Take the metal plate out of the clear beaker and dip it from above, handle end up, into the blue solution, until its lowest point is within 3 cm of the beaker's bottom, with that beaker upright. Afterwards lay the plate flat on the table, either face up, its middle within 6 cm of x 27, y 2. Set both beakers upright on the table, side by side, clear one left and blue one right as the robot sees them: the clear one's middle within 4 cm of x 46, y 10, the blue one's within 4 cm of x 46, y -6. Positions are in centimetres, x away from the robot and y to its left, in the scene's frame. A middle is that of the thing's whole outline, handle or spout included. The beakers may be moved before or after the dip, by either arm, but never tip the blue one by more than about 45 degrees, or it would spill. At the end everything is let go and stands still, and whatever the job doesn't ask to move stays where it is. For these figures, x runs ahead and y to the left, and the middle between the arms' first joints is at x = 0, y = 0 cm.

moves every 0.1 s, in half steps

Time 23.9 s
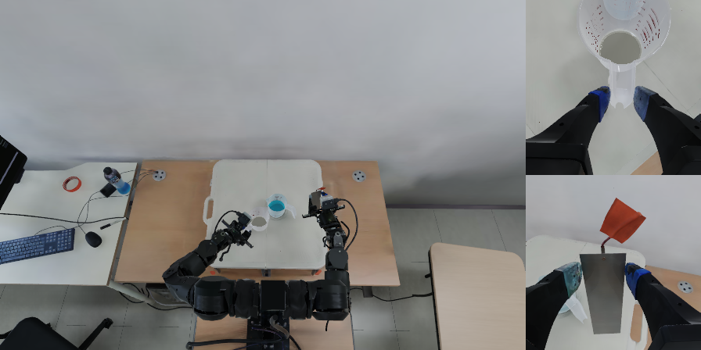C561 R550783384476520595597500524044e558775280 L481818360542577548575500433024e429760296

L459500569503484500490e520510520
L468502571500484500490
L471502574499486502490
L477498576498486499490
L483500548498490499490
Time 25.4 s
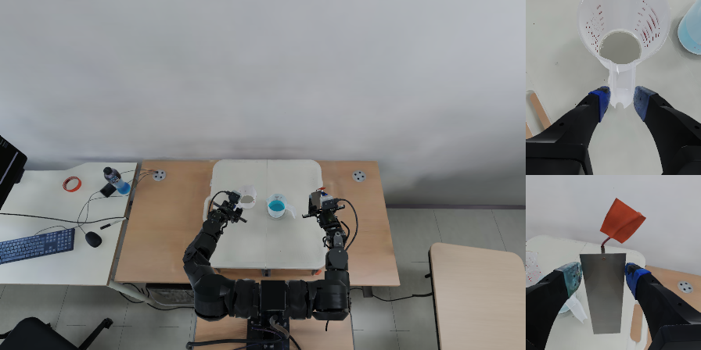C561 R550783384476520595597500524044e558775280 L471825386533577555585501448024e443761311

L501516498
L501512498
L501506498
hold
hold
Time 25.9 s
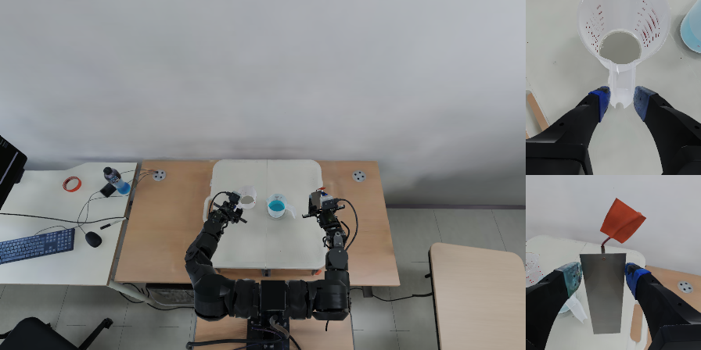C561 R550783384476520595597500524044e558775280 L471826386533577555586501448024e445761311

hold
hold
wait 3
L500502500498500499528
L500502500500500500528
L500502500500500500523
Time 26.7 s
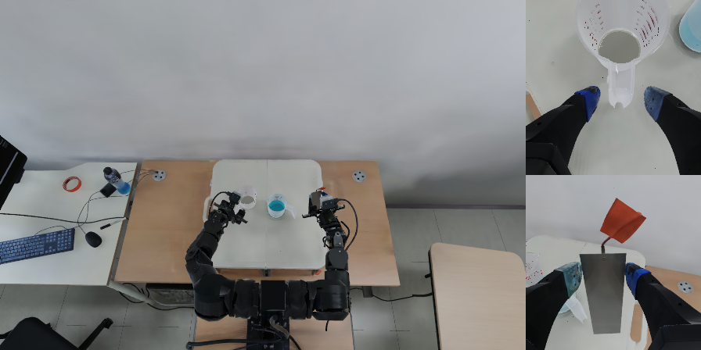C561 R550783384476520595597500524044e558775280 L471827386533577555585501447048e445761311

L498500499500500500505
hold
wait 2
R478502508 L496478495
R457502517500498500490 L493456489
R432502523 L483438482
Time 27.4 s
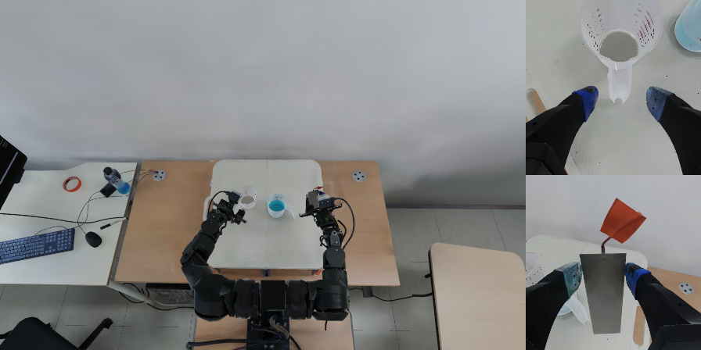C561 R546784385476520595597499525044e557775282 L470822384533577554585501447050e440761308

R424502527 L481434475504500498500
R425502525499496502490 L482438474
R426502526 L475452463504500495500
R425502528 L464460455506500495500
R421502527499496502490 L452470445
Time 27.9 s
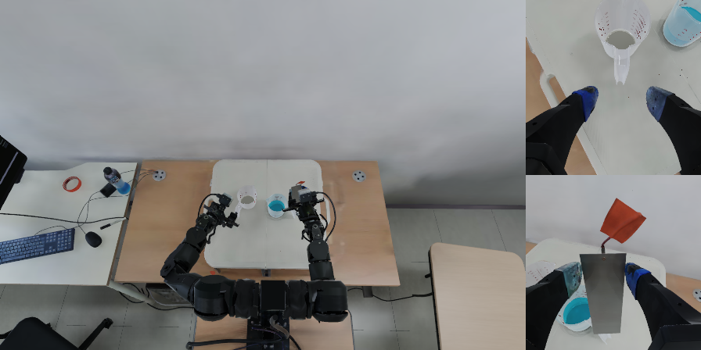C561 R529785391475521594597499526044e549776288 L463809375534575556585500448050e427756298

R425502525e479494534 L458474450504500498505
R437500522e488492531 L466476459505500496505
R447498520 L470482464
R455498516 L475486470503500500500
R463498512502498501490 L482488478
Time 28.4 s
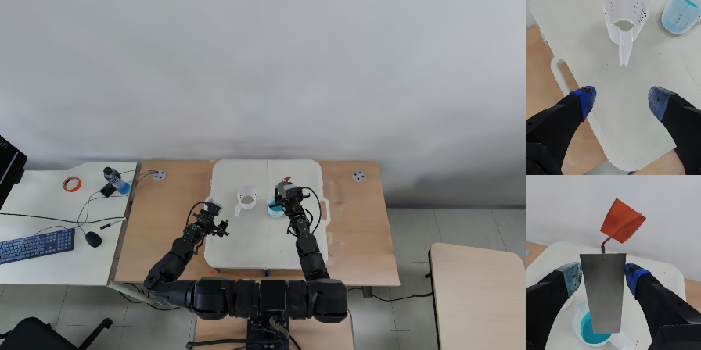C561 R517785396473522594596499527044e545774295 L455805366536573559585501448054e419750289

R477498507e506494515 L490494487
R481498505e511494516 L492494491
R484498508 L490492490502500497500
R487500507 L487492487
R484500508500498500490 L490494487
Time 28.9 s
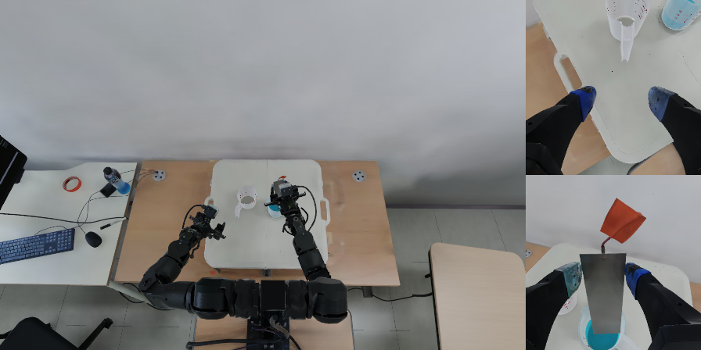C561 R513785397473521594596499528044e545773297 L453803364536572559585501448054e416747286

R479500507 L493492489
R478498506e505492516 L491494488
R482498504e509492515 L492494491
R490498503 L498498496
R503500502 Le502506494
